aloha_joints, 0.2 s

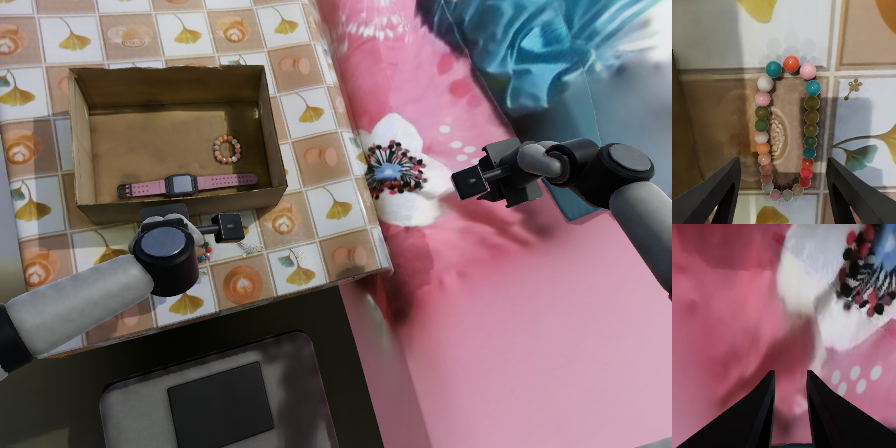R joints -58 89 -65 -90 -3 -14 -64, 349 -483 175, 0 1 -100, 100 7 0, 21. L joints -47 26 -76 -105 -13 68 -57, 382 27 32, 1 0 -100, -100 2 -1, 54. Camera 213 5 798, 19 -32 -93, -26 -93 27
[-0.821, 0.447, -1.326, -1.830, -0.234, 1.186, -0.996, 0.60, -1.005, 1.552, -1.142, -1.565, -0.045, -0.242, -1.118, 0.23]

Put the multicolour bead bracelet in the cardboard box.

[-0.805, 0.435, -1.326, -1.809, -0.239, 1.176, -0.991, 0.60, -1.005, 1.552, -1.142, -1.565, -0.045, -0.242, -1.118, 0.23]
